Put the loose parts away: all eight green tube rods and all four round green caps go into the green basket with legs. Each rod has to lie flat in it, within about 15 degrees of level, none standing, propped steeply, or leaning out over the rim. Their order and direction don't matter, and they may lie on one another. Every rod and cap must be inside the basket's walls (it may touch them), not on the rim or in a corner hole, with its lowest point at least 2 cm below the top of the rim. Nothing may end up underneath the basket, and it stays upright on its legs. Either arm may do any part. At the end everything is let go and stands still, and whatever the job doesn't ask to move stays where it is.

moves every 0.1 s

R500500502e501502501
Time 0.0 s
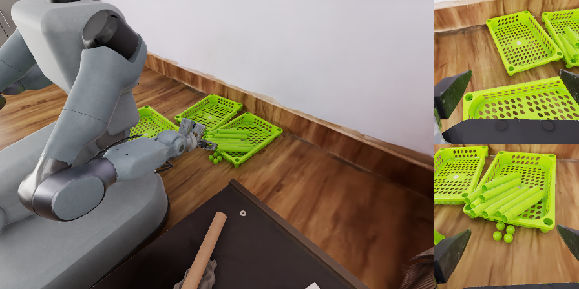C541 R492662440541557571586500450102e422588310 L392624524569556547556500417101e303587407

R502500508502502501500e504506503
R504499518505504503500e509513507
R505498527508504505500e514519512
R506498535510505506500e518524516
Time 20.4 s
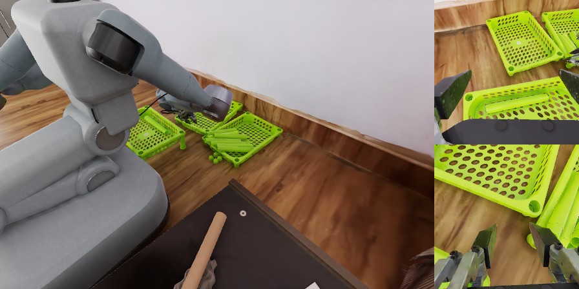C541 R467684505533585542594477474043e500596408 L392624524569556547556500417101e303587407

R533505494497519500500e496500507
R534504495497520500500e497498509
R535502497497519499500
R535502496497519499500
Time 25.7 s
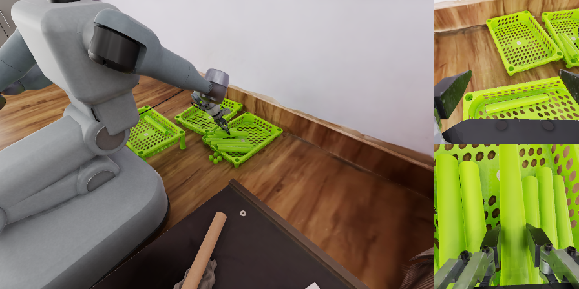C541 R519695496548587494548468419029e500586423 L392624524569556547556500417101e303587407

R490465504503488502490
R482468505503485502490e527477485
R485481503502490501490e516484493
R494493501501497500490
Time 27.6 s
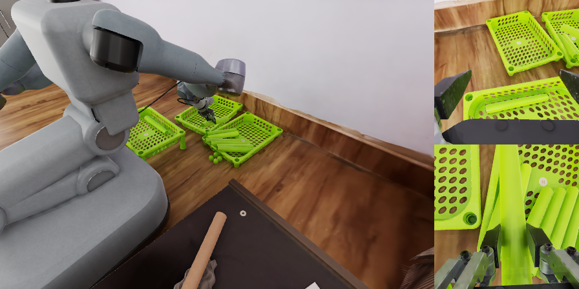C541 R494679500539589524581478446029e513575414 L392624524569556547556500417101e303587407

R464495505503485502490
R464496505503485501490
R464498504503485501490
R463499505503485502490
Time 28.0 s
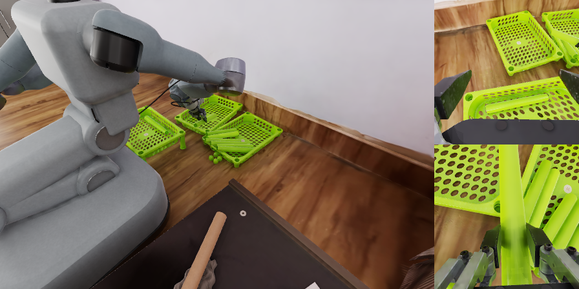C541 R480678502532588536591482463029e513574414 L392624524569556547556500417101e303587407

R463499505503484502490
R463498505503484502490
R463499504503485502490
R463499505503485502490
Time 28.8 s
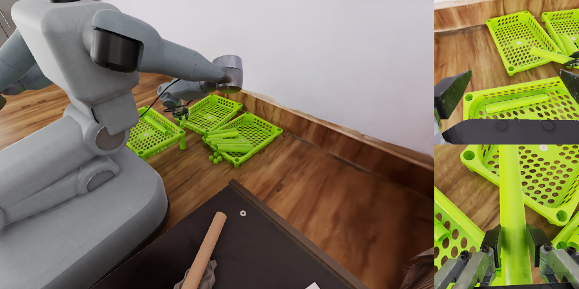C541 R451677506508585553599488504029e511574418 L392624524569556547556500417101e303587407

R464499505503485501490e495505504
R463501502502486502490
R463501503503485502490
R466502503503485501490
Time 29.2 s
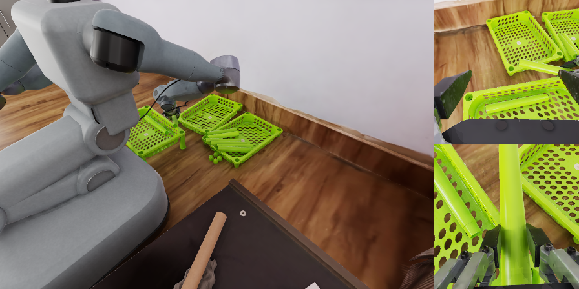C541 R436677507494582557597490524029e509575420 L392624524569556547556500417101e303587407

R467501504503486501490
R467500505503486501490e493504507
R467501505503486501490e492506506
R466503504502486502490
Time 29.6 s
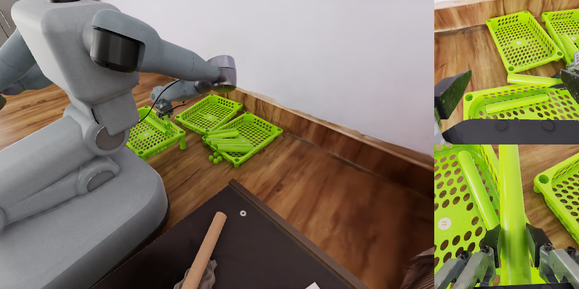C541 R421677509480579558590490543029e506576424 L392624524569556547556500417101e303587407

R466504504502486501490
R468506505503486501490
R468507506504486501490e488509507
R472512505503486500490e487513504
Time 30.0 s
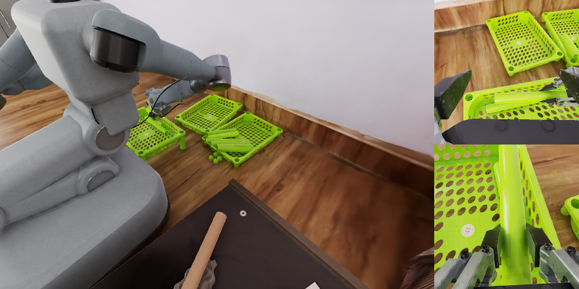C541 R407679511467575556578489561029e502577429 L392624524569556547556500417101e303587407

R471517503502486501490
R481524504502490501490
R492532502501495500490
R499536499e487526490
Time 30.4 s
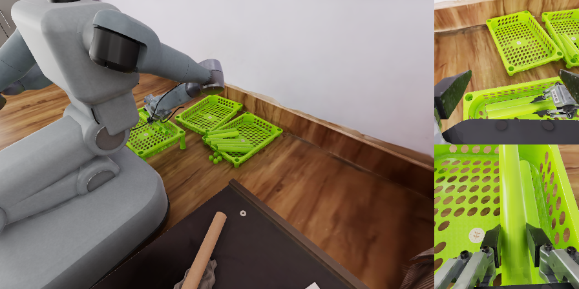C541 R400689511459573554570488570029e496583431 L392624524569556547556500417101e303587407

R500533500e487528486
R502527500
R503521502
R500514502
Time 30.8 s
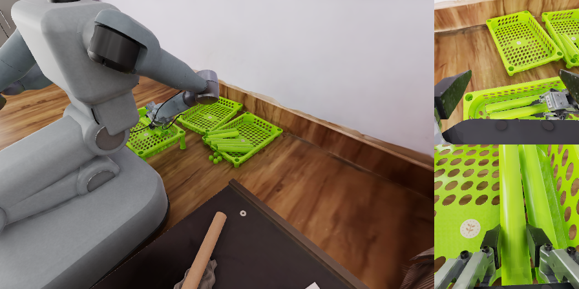C541 R400699512459574554571488570029e492590427 L392624524569556547556500417101e303587407

R500511499e495514489
R500505500500499500514e497511490
R501503500499501501509
R502501501499500500507
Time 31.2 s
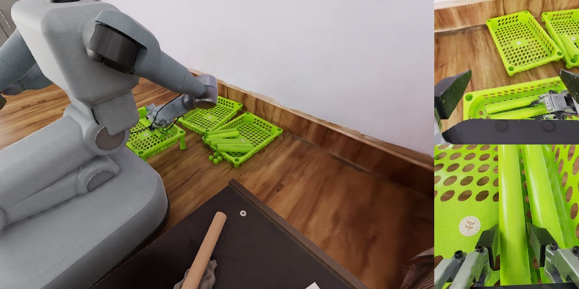C541 R400701511458573553570488571037e490593425 L392624524569556547556500417101e303587407

hold
hold
hold
hold
R503491498
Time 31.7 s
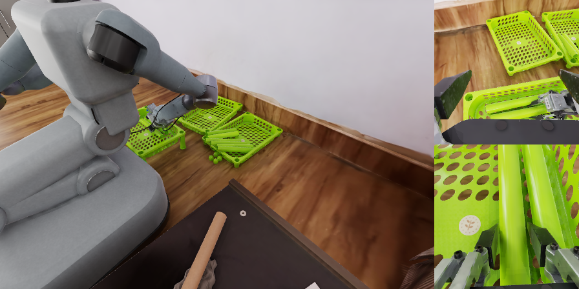C541 R400700511458574553570489571037e491593425 L392624524569556547556500417101e303587407

R504481495
R504464496
R503453498e522487489
R505446499501500501505e524485487
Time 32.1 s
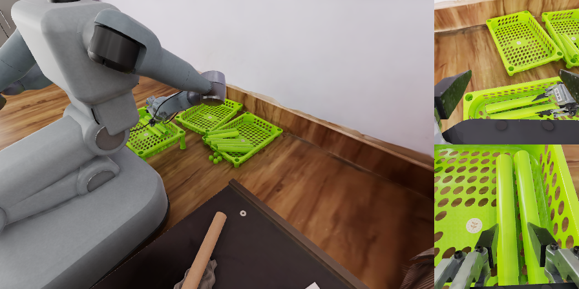C541 R403689510459575553570488571037e498589422 L392624524569556547556500417101e303587407

R506446497501500501505
R503466498
R498487500
R498500498
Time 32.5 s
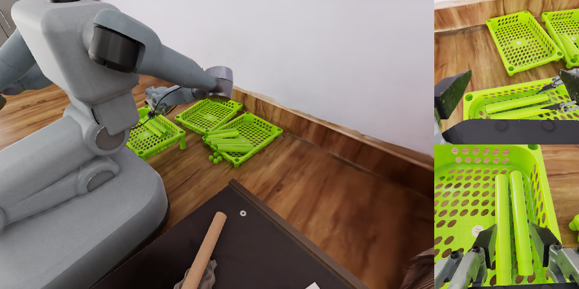C541 R405675509459574553570488570042e504584420 L392624524569556547556500417101e303587407

R499501498
R499501498
R499501498
R499501498
R499501498
R499501498
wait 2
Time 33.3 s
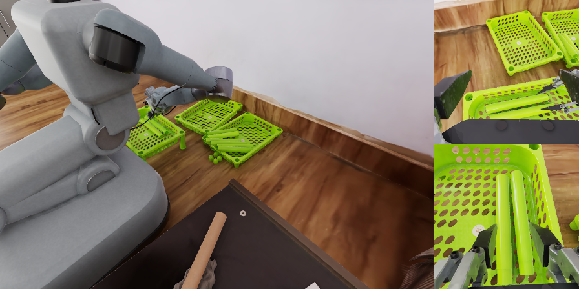C541 R405676509459574553570488570042e504584420 L392624524569556547556500417101e303587407

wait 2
R502498504500502501500e500501498
R506492514501508504500e500505495
R515484529503517508500e499509490
R527478540504524511500e498514485
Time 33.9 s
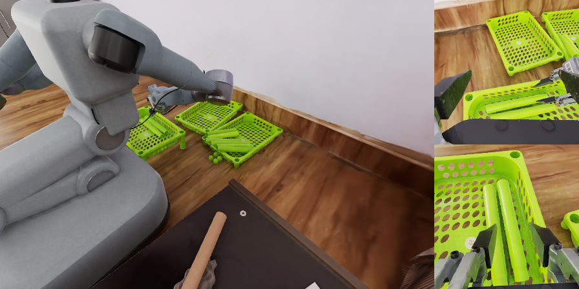C541 R408672516463570561582493557042e503587417 L392624524569556547556500417101e303587407

R543478544503531512500e497517481
R561481542502537513500e496519478
R576488532499541513500e495520475
R590500517496545513500e494520473
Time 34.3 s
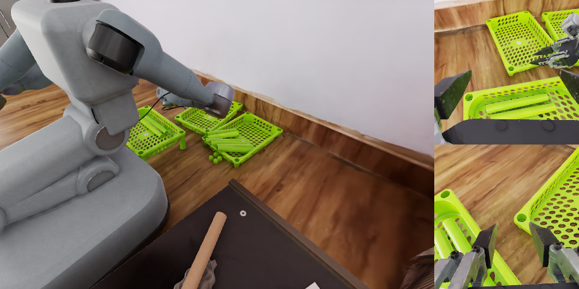C541 R435666531489565575599510505042e502594408 L392624524569556547556500417101e303587407

R596510499493546513500e494519472
R595521479490545512500e493518471
R588527463488542511500e493516471
R573531451486538511500e493514473
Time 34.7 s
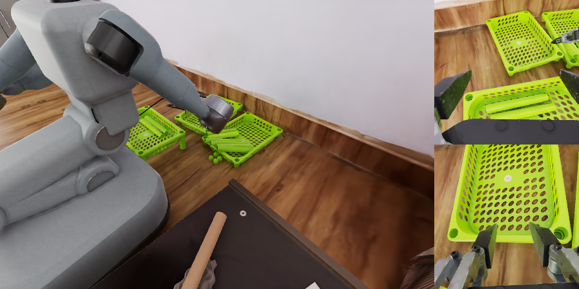C541 R469674523519576563584521450042e500600398 L392624524569556547556500417101e303587407

R558530445486534510500e494512476
R542525449488528509500e494509480
R528518459490520507500e496506485
R517510476494512504500e497503491
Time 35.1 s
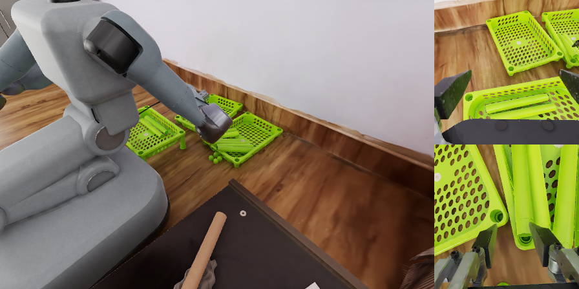C541 R488685500528589536553516417042e497604389 L392624524569556547556500417101e303587407

R507503492499505502500e499501496
R502500499
R502499501
R501499502
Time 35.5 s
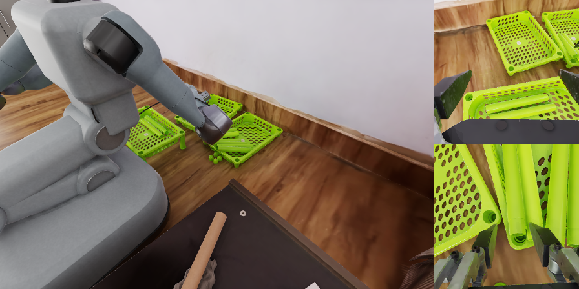C541 R489686499528590534550516415042e497605388 L392624524569556547556500417101e303587407

R501499502
R501499502
R502499502
R502499502
R501499501
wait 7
R507510504502501501500
R514520508504501502500
R517526507504502502500
R516527506503502502500
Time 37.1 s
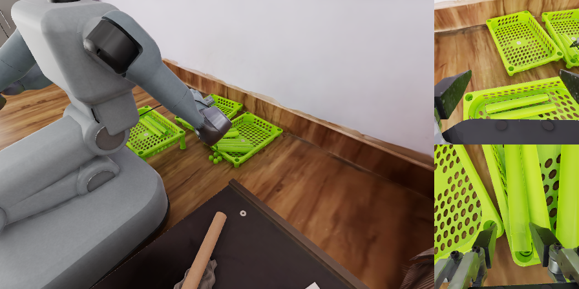C541 R493693503526588540548524416042e496605387 L392624524569556547556500417101e303587407

R508524505
R501521505
R496516504
R495514502
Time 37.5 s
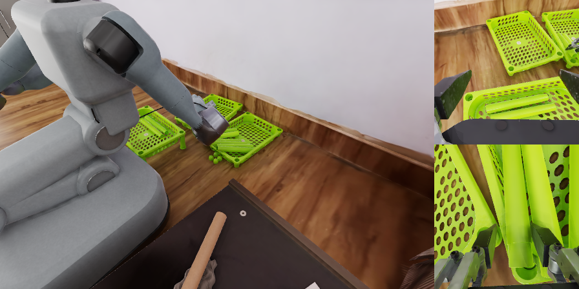C541 R494700505526588540547525416042e494607390 L392624524569556547556500417101e303587407

R497508500
R498505498
R498504497499500500460
R498504497499500500460
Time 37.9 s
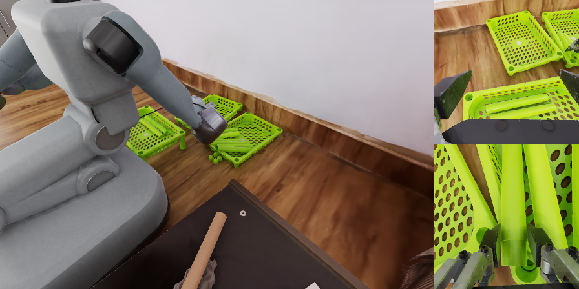C541 R494701505526588540547525415031e493607390 L392624524569556547556500417101e303587407

R498502498500500500470
R498501499500500500472
R498502499500499500473
R498501499500499500473
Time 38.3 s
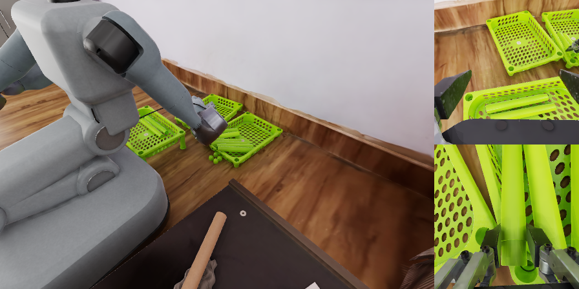C541 R494701505526588540547525415029e494607390 L392624524569556547556500417101e303587407

R498489499
R497477499
R497467502501495499490
R498461505502490499490
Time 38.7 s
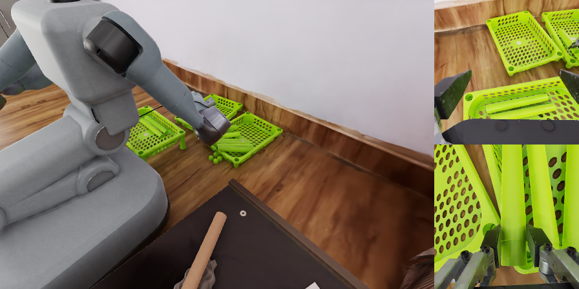C541 R493695504525588541549524417029e496606388 L392624524569556547556500417101e303587407

R490464503503486498490
R482467503504483497490
R483482501502489499490
R493493501501497500490
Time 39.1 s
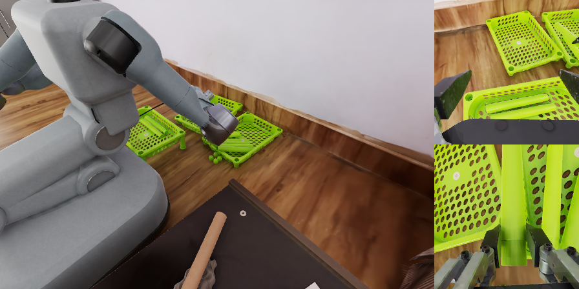C541 R489683505519586548564526428029e502601383 L392624524569556547556500417101e303587407

R498498501
hold
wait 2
R487494500501492498490
R474488499502485497490
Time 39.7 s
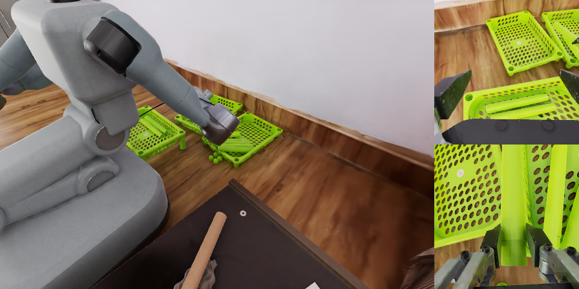C541 R486681504518585550569525433029e503600383 L392624524569556547556500417101e303587407

R464489498503482498490
R463491499503482498490
R463495497503482497490
R463495498503482497490
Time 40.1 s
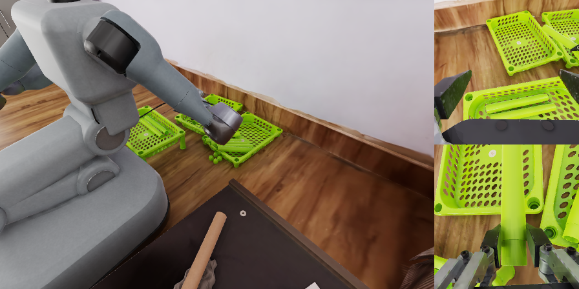C541 R473678504509582557583525451029e505598381 L392624524569556547556500417101e303587407

R462497496502482498490
R463497497503482498490
R464498497503482497490
R464499497503482497490
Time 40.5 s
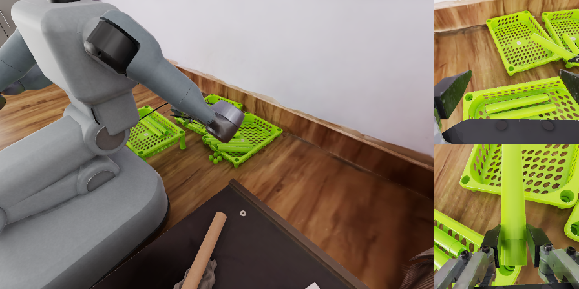C541 R456677503495579561595523478029e507596381 L392624524569556547556500417101e303587407

R463499497503482498490
R462500497502483498490
R463500497502483497490
R462499498503482497490
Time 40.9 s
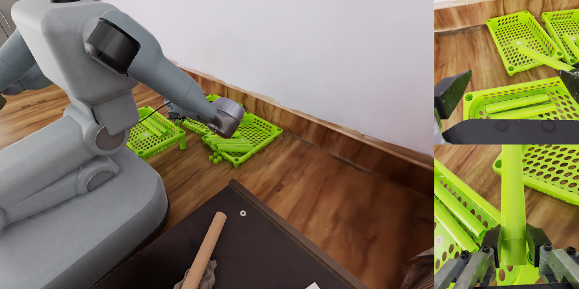C541 R441677501482577561598520503029e508595386 L392624524569556547556500417101e303587407

R463499497503482497490
R464500497503482497490e505490522
R465501497503482497490e505489526
R466502498503482497490
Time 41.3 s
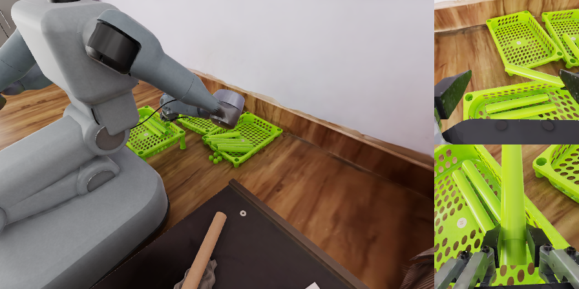C541 R425677500469575559594515529029e509592394 L392624524569556547556500417101e303587407

R465503497502483497490
R466504497502483497490
R466506497503483497490
R468508497503483497490e495490533
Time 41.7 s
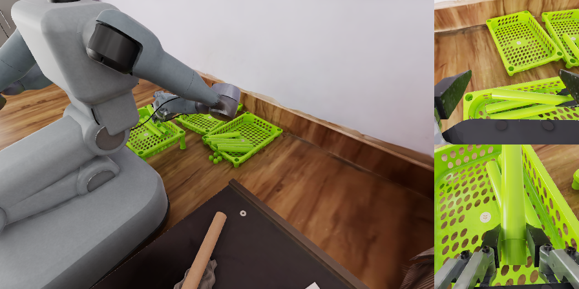C541 R410678499458574553584511552029e507591403 L392624524569556547556500417101e303587407

R468513496502482497490e493490535
R472516499503482496490
R482525499502488497490
R490532499501493498490
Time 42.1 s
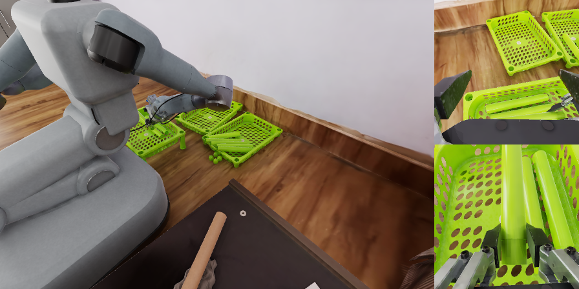C541 R399685498450573546572505570029e503589414 L392624524569556547556500417101e303587407

R498536499500497498490
R500536498
R501530499
R501524499
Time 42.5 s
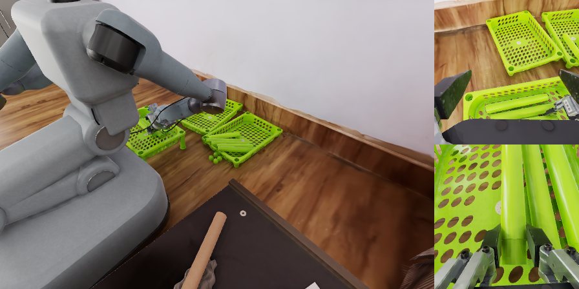C541 R399697498450574545571505571029e498593416 L392624524569556547556500417101e303587407

R501516500e492511494
R501512499e494510493
R500506500499500500514
R501502501500500500509
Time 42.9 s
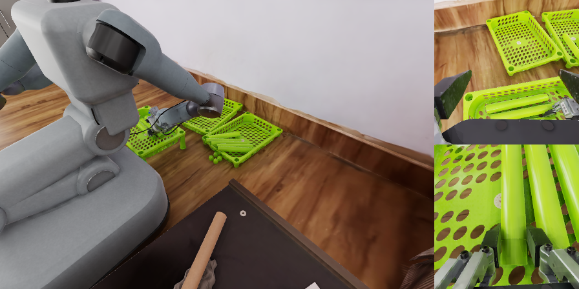C541 R399701497450574545570505571029e496596414 L392624524569556547556500417101e303587407

R501501501500500500507
hold
hold
hold
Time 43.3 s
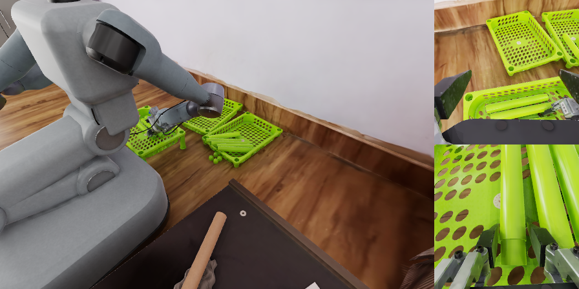C541 R399701497450574545570505571037e496596414 L392624524569556547556500417101e303587407

hold
R503490498
R505481496
R506464498
R505452499
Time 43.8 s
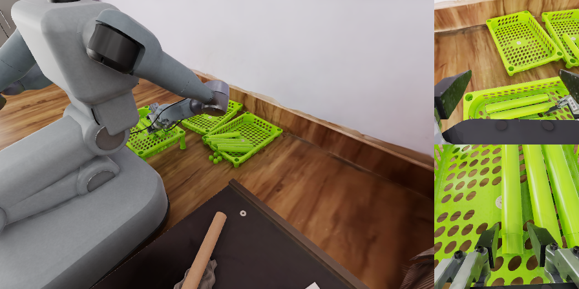C541 R402692496450575544571505571037e501592412 L392624524569556547556500417101e303587407

R506445500501500501506e523480491
R508445499501500501506
R505467500
R500487501
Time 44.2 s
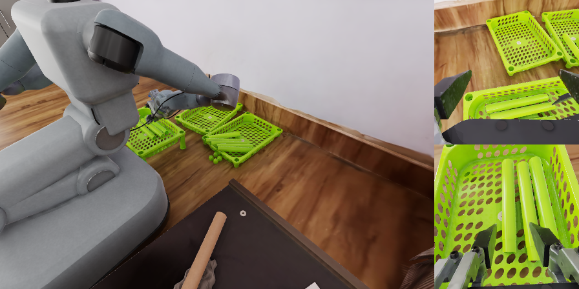C541 R404676496450574545571505571042e508586409 L392624524569556547556500417101e303587407

R499499498
hold
hold
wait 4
R502500504501501500500e500500500
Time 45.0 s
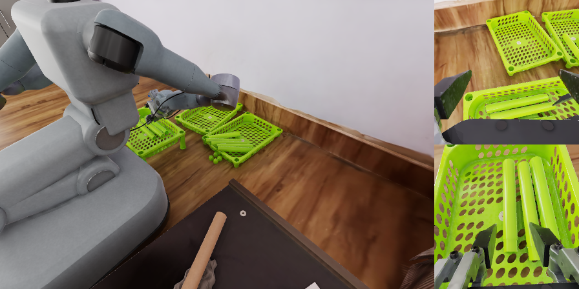C541 R404676496450574545571505571042e508586409 L392624524569556547556500417101e303587407

R509497516502506500500e499502499
R519494532503514502500e497506497
R531490547504521503500e495509495
R545490554504526503500e494511494
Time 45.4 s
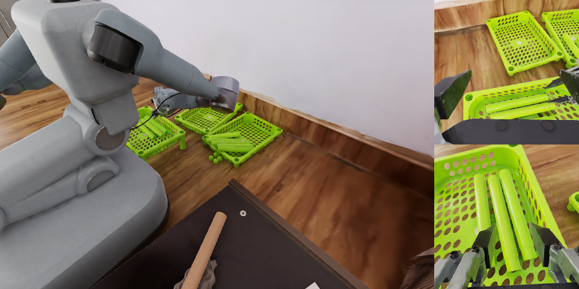C541 R414673510460571558585504553042e507588408 L392624524569556547556500417101e303587407

R560491556503531503500e493513492
R575495552502535503500e492514491
R587500541500538503500e491515490
R595507526497541503500e490516489
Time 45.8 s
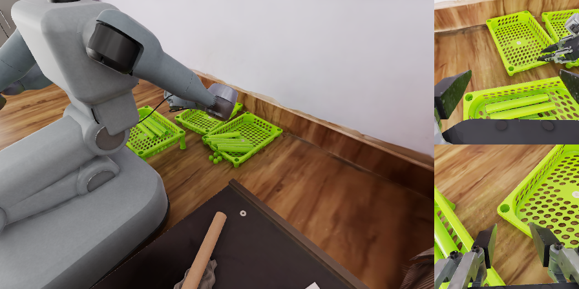C541 R441671528487569572599507511042e504593405 L392624524569556547556500417101e303587407

R599514508495542503500e490515489
R597521490492541503500e490515488
R589526474490539504500e490514488
R577528461489537505500e490513488
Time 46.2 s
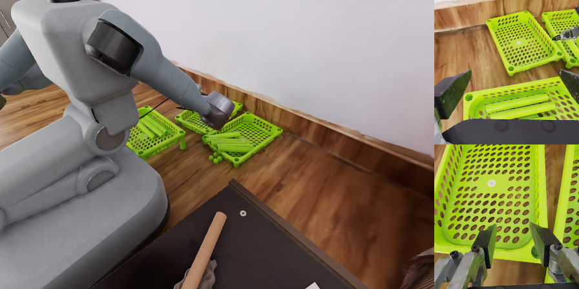C541 R481679525524577559588509453042e501599400 L392624524569556547556500417101e303587407

R563529453488533505500e491512489
R549527451488528504500e492510491
R535522454489523504500e493508492
R522516464492517503500e495506494
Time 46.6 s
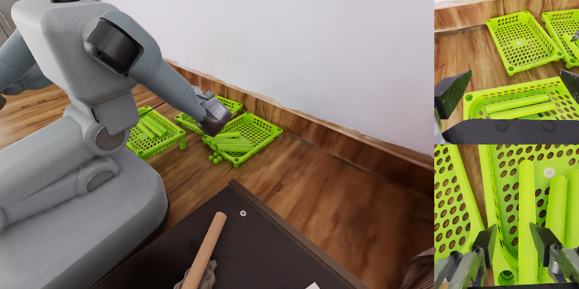C541 R502690505538587531560502420042e497603396 L392624524569556547556500417101e303587407

R512509479496511502500e497503497
R505504492498505501500e498502499
R502501498
hold
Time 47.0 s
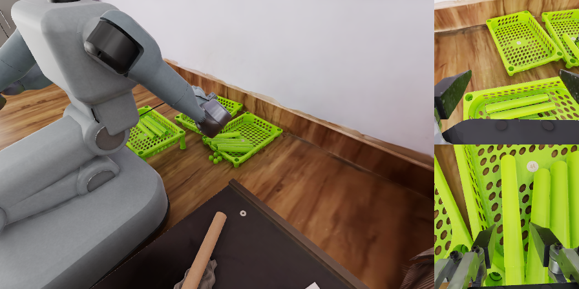C541 R505692500540589524553499415042e497603396 L392624524569556547556500417101e303587407

hold
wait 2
R508510505
R516519510
R521523510
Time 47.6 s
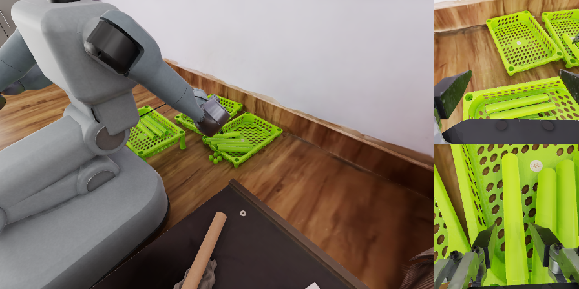C541 R507696501539589524553500415042e496604397 L392624524569556547556500417101e303587407

R521523509
R513522505
R508521501
R503517500
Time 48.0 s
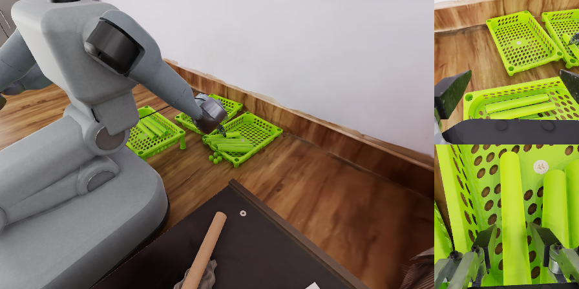C541 R512705504539589524553500415042e493604402 L392624524569556547556500417101e303587407

R501514499
R500508499
R499503499
R500500500500500500460
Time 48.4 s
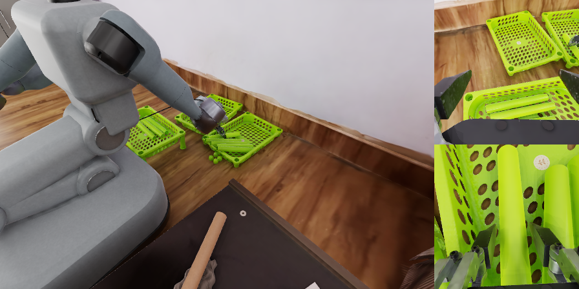C541 R512708504540589523552499415037e492605403 L392624524569556547556500417101e303587407

R500500500501500500460
R500500500501500500470
R500500500500500500472
R500501500500500500472
R500500500500500500472
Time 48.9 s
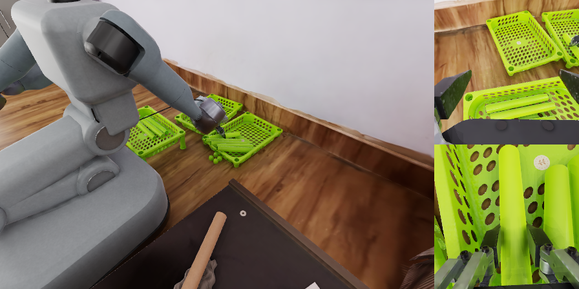C541 R512708504540589524552500415030e492605402 L392624524569556547556500417101e303587407

R500488500
R500476501
R500465504502496500490e520488490
R500460506503492500490e524485486
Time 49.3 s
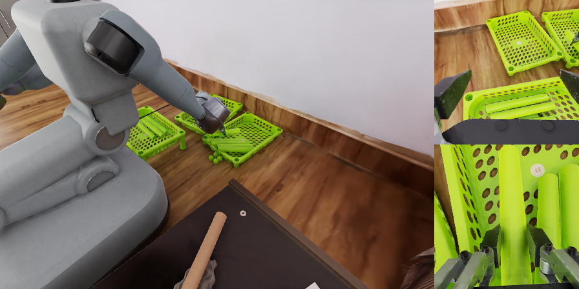C541 R512699503539589525555500416030e497602399 L392624524569556547556500417101e303587407

R495461503502489500490
R487464503503487500490
R490477504502492500490
R495491503
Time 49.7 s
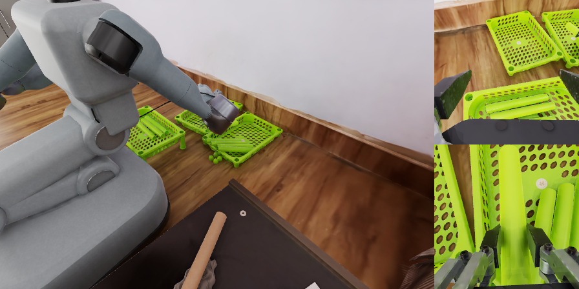C541 R510688504535588531565501424030e503598394 L392624524569556547556500417101e303587407

R499498502
hold
hold
R487491501501494500490
R475483501502488500490
